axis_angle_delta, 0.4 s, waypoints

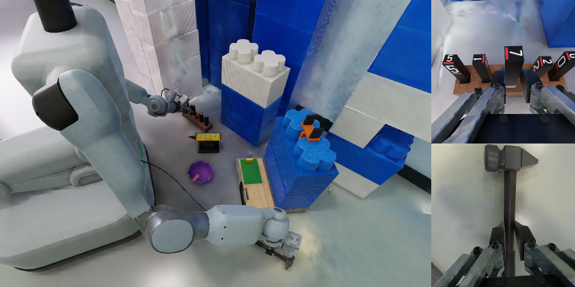R 446 -534 31, 11 -12 -99, -75 -66 0, 14. L 370 322 112, 69 32 -65, 42 -91 1, 18. Camera 160 -642 1022, 21 58 -79, 94 -35 0

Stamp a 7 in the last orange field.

right position: 0.0 -0.3 -1.3; rotation: -0.64 -0.42 -0.64 0.2; gripper: 0.0
left position: 0.0 0.0 0.0; rotation: 0.65 -0.76 0.09 0.1; gripper: 0.0
